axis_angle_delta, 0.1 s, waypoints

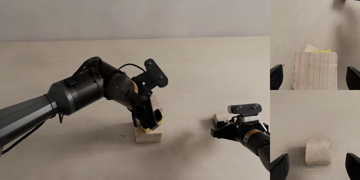R 283 -304 65, 71 7 -70, 10 -100 0, 77. L 276 -41 181, 22 -43 -88, -89 -46 0, 85. Camera -8 0 684, 56 -1 -83, -1 -100 0

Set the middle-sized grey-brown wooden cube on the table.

right position: -1.2 -0.3 0.8; rotation: -0.11 0.99 -0.02 1.6; gripper: 7.8
left position: 0.2 -0.5 -1.2; rotation: -0.81 -0.14 0.57 1.3
